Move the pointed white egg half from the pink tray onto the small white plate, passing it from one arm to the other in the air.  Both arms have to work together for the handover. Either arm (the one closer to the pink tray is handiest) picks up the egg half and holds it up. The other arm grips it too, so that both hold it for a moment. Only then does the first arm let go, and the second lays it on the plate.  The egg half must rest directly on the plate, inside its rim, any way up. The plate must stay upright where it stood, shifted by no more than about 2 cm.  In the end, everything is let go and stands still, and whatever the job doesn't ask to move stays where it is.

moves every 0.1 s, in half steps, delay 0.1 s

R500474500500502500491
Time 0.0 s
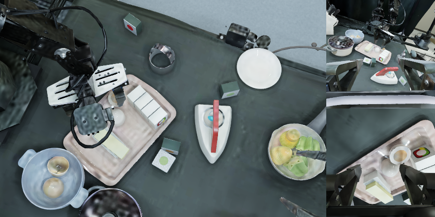C572 R466688310515597480596491527067 L544640268412523541466531411066

R500450500502506499491
R510440503506516498495
R519440506509526497500
R528458513516548498500
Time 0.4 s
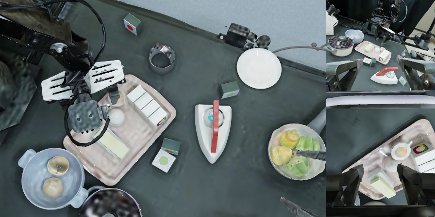C572 R464682310510598482598494519058 L544640268412523541466531411066

R537472519521568499500
R538486522524578502500
R539494524527580503500
R532496518522564501500
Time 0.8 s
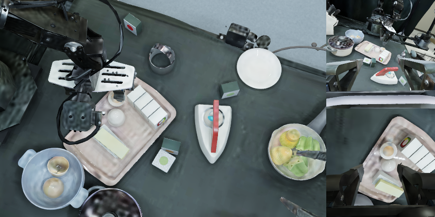C572 R469679315502600493596496474058 L544640268412523541466531411066

R528496513517548500500
R521494505508526499500
R515492501503512497500
R513490500501504496500
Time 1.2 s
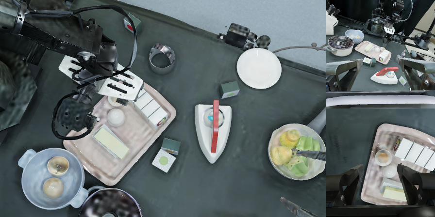C572 R471680316500600500590500455058 L544640268412523541466531411066

R514490497
R514490497
R512490498
R510492498
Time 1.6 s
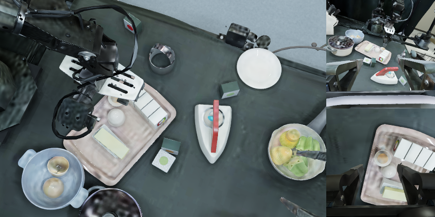C572 R472679317501600500589500455058 L544640268412523541466531411066

R506496498
R504496499
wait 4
R499500475500508500500
R498502448500518500500
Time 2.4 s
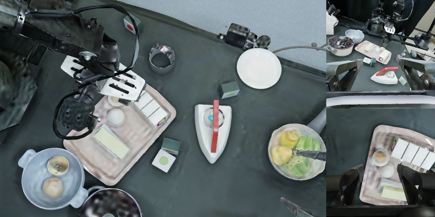C572 R472679314501600500587499452058 L544640268412523541466531411066

R497522444500518500500
R496542455500514500500
R497560480
R490570495
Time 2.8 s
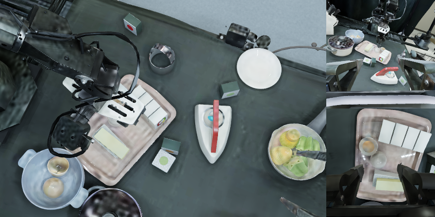C572 R474683306504600500583497444058 L544640268412523541466531411066

R488560502
R486550503
R486532503
R484520504502496506500
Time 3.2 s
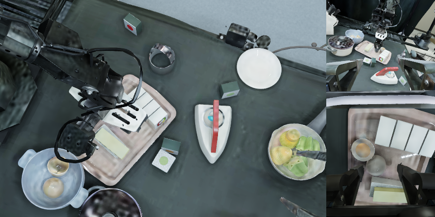C572 R474690306504600500583497444058 L544640268412523541466531411066

R482514504502496506500
R484512504
R484512504
R484512504
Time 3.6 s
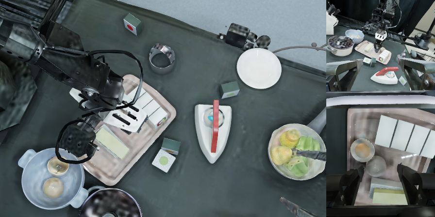C572 R473691307503600500583498444058 L544640268412523541466531411066

R489508504
R494506502
R496504501
hold
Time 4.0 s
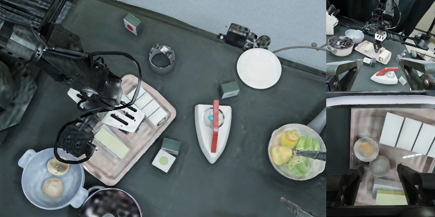C572 R472692307502600500583499445058 L544640268412523541466531411066

hold
hold
R500500500500500500468
R500500500498500501468
R500500500498500501481
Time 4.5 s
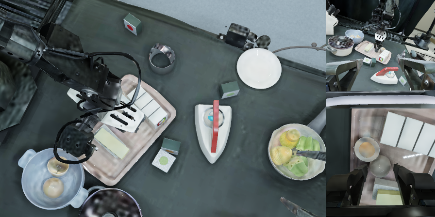C572 R472692307502600500584499445036 L544640268412523541466531411066

R500500500500500500491
R502500499500502500491
R500500500500500500491
R499478503 L485506518496504501500
R502456499 L471510536492506503500
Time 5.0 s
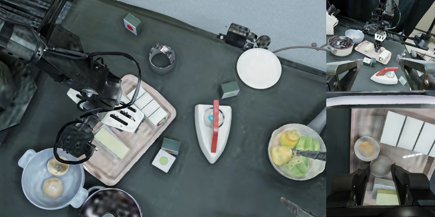C572 R471691307500600501584500445036 L543642269412524542465528411066

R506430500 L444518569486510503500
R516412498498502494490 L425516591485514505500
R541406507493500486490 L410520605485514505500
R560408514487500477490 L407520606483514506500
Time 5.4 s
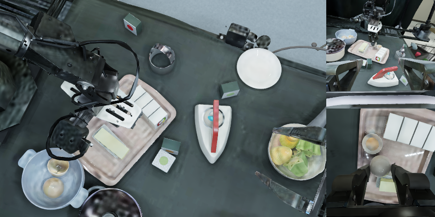C572 R473679307502600499583498444036 L531647285416528547456516412066

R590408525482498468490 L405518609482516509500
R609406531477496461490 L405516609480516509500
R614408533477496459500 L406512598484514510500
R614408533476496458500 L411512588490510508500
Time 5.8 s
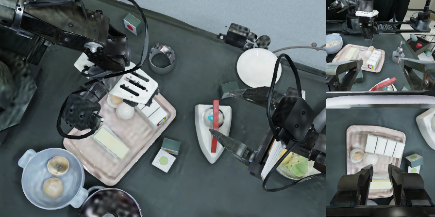C572 R487668312517598488581479445025 L517653301420532551448506415066

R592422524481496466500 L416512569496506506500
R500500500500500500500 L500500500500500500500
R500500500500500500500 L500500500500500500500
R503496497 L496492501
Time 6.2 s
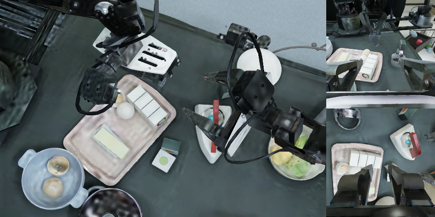C572 R493663314525595483579470446025 L512657307422534552446503416066

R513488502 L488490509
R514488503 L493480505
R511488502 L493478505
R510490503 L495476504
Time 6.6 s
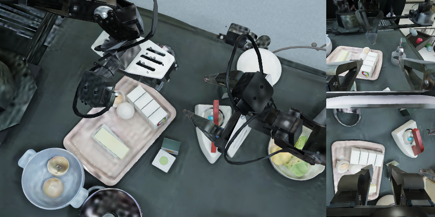C572 R494663314526595482578469446025 L511658307422535552446503416066

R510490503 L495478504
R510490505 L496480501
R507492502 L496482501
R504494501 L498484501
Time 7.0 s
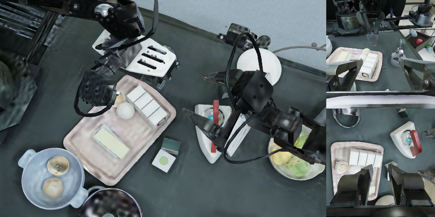C572 R495662314527595482578468447025 L510657308421534552446503416066

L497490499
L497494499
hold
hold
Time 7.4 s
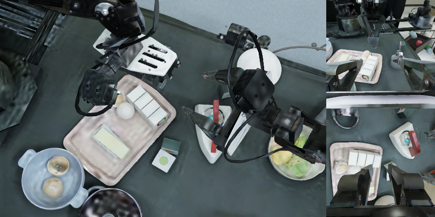C572 R495661314527594482578467447025 L510656308421533552446503416066

hold
R481508501500504500527
R463514503503510501527
R428528507503516501515
R404540511503522503500
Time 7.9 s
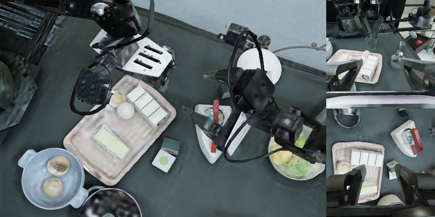C572 R488664315526595481573468440051 L510656308421533552446503416066

R391544512503522503500
R391546512503522503500
R412540509503518503500
R432532506501512504500
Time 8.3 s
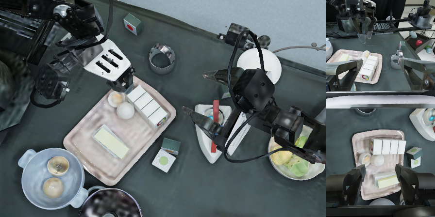C572 R474669317524595480565469431051 L510656308421533552446503416066

R458524502499506504500
R474516499
R484512497
R487512498
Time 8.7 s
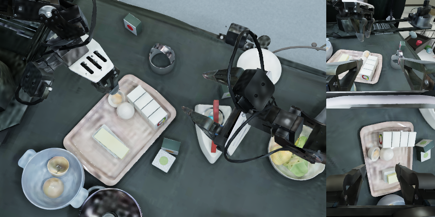C572 R470671317524595480564469429051 L510656308421533552446503416066

R487512498
R487512498
R491508499
R496504499
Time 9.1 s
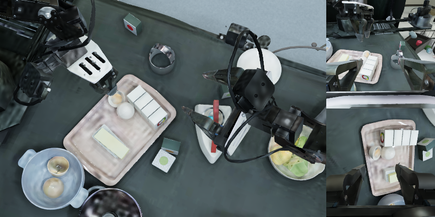C572 R469672317522595480564470429051 L510656308421533552446503416066

hold
R497502499
R497502499
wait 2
R510504492512500510500
R519510482522502520500
R538512465538508535500
R554514455551510545500
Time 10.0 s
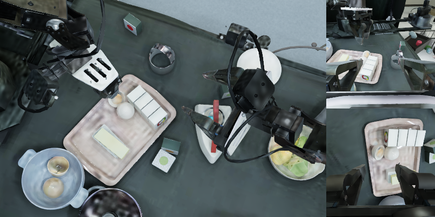C572 R471674315510599491568487428051 L510656308421533552446503416066

R556514456555510546500
R555514459552510543500
R538522476539508531500
R524530489526504520500
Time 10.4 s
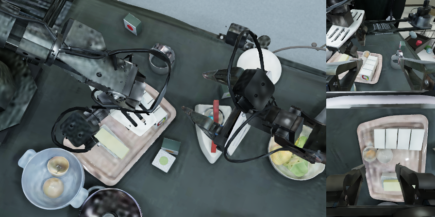C572 R478679308482596520563527427051 L510656308421533552446503416066

R510538503513502508500
R503540508
R500532506
R495526508
